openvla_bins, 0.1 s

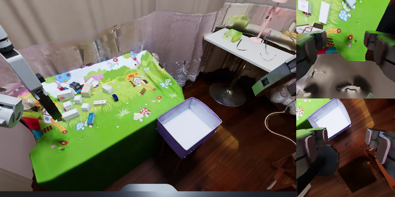R 407 -26 450, -2 44 90, 100 2 2, 101. L -435 52 632, 2 72 69, 75 45 -49, 102. Base. Head 0 48. Camera 714, 0 -67 -74

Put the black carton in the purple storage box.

128 128 128 128 128 128 255 128 128 128 128 128 128 255 129 129 126 128 128
